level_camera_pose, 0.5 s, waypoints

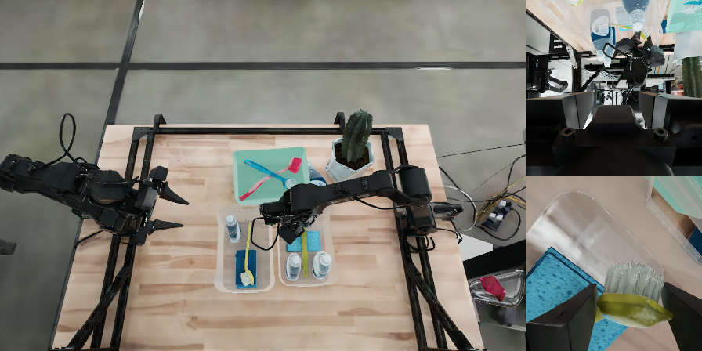R 124 969 305, 13 98 17, 68 -21 70, 41. L -198 749 248, 87 47 -12, 15 -3 99, 49. Camera 1043, 0 91 42, 100 0 0
R531742326513598517568479570041 L450687312587547488515497599049

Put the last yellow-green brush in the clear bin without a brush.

R531742326513598517568479570056 L450687312587547488515497599050
